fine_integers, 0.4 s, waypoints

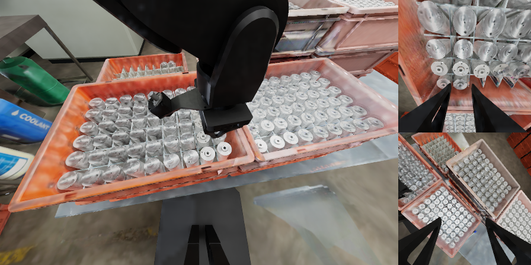R 532 -253 527, 45 33 -83, 81 -55 22, 84. L 352 -9 233, 1 -1 -100, 98 20 0, 39. Base. Camera 218 25 444, 50 0 -87, 0 -100 0
53171,-25296,52721,-25559,-14610,-8917,8372,35205,-939,23320,19797,24258,-50,3867,0,0,0

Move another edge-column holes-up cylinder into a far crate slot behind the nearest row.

53170,-25310,52708,-25569,-14593,-8892,8448,34906,-620,20248,20013,24326,-5,3852,-14,-6,0
